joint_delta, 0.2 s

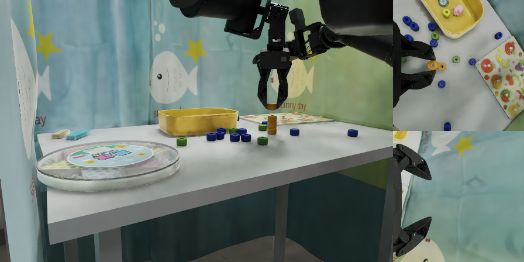R joints -1 -9 -1 -119 -9 41 7, 591 -225 219, 94 15 -29, 16 -99 -1, 92. L joints -57 24 -80 -105 125 54 74, 318 -35 93, 19 -17 -97, -69 -72 -1, 26. Camera -363 626 194, 84 -50 -19, -51 -86 0

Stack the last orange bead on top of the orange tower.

L493498494502501504491489
